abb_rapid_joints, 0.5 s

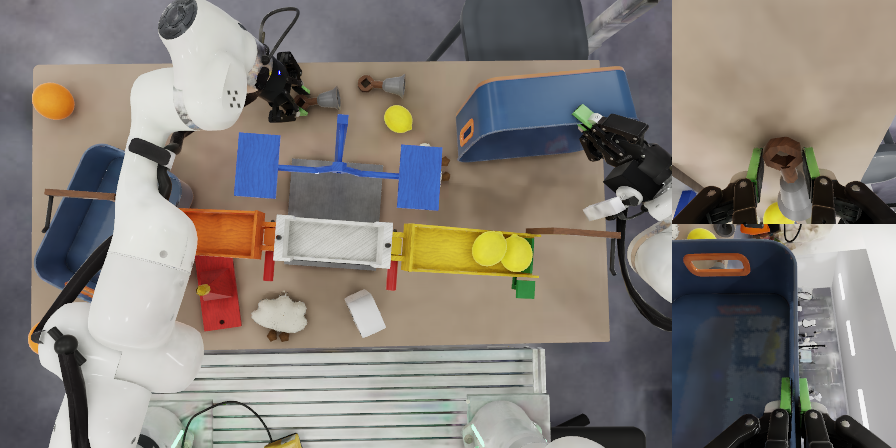R joints 86 -93 -92 -129 -26 167 -152, 665 -431 199, 67 74 -8, 10 1 99, 4. L joints -25 66 18 -37 -44 103 -88, 745 45 17, -7 -44 -90, 99 -14 0, 35. Camera 460 -8 931, 3 -2 -100, -1 -100 2
T_ROB_R: MoveAbsJ [85.8,-92.7,-92.4,-129.0,-25.9,167.2,-152.2], vmax, fine, tool0;
T_ROB_R: g_MoveTo 3.7;
T_ROB_L: MoveAbsJ [-24.9,66.1,18.0,-37.0,-43.8,102.8,-88.3], vmax, fine, tool0;
T_ROB_L: g_MoveTo 34.5;

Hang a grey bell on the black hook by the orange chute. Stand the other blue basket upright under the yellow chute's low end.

T_ROB_R: MoveAbsJ [86.1,-90.5,-90.6,-128.2,-25.4,166.4,-149.1], vmax, fine, tool0;
T_ROB_R: g_MoveTo 0.0;
T_ROB_L: MoveAbsJ [-24.4,63.9,18.2,-38.1,-43.4,101.6,-87.9], vmax, fine, tool0;
T_ROB_L: g_MoveTo 0.0;
